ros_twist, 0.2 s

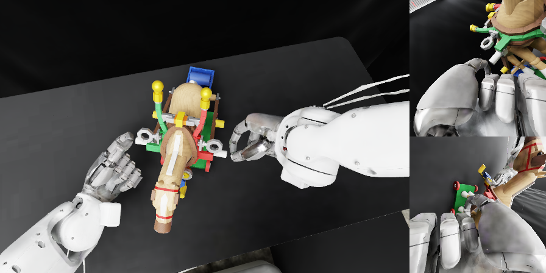R 412 -55 163, -20 60 -78, -79 38 49, 0, tips -33 -97 186, -33 -100 187, -18 -80 94, 2 -81 88, 23 -81 82. L 487 158 178, 38 -78 50, 61 -20 -77, 0, tips -32 96 186, -35 101 187, -17 77 97, 3 78 91, 24 78 85. Camera 265 36 727, 33 -7 -94, -21 -98 0

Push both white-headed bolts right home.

right_twist: {linear: {x: 0.005, y: 0.004, z: -0.001}, angular: {x: 0.00, y: 0.00, z: 0.00}}
right_gripper: {position: 0.000}
right_thumb: {thumb_x: 0.000, thumb_y: 0.000, thumb_z: 0.000}
right_index: {index_x: 0.000, index_y: 0.000, index_z: 0.000}
right_middle: {middle_x: 0.000, middle_y: 0.000, middle_z: 0.000}
right_ring: {ring_x: 0.000, ring_y: 0.000, ring_z: 0.000}
right_little: {little_x: 0.000, little_y: 0.000, little_z: 0.000}
left_twist: {linear: {x: 0.000, y: 0.000, z: 0.000}, angular: {x: 0.00, y: 0.00, z: 0.00}}
left_gripper: {position: 0.000}
left_thumb: {thumb_x: 0.000, thumb_y: 0.000, thumb_z: 0.000}
left_index: {index_x: 0.000, index_y: 0.000, index_z: 0.000}
left_middle: {middle_x: 0.000, middle_y: 0.000, middle_z: 0.000}
left_ring: {ring_x: 0.000, ring_y: 0.000, ring_z: 0.000}
left_little: {little_x: 0.000, little_y: 0.000, little_z: 0.000}
